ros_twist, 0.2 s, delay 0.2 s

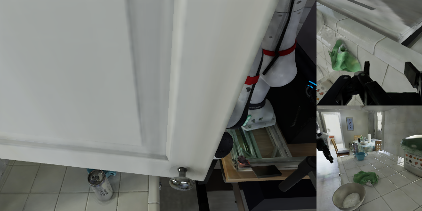R 361 141 86, 34 -58 -74, -8 76 -64, 55. Camera 422 614 819, -3 -66 -75, -100 4 0

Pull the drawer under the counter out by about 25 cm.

twist: {linear: {x: -0.018, y: 0.078, z: -0.071}, angular: {x: -0.10, y: -0.08, z: 0.05}}
gripper: {position: 0.055}
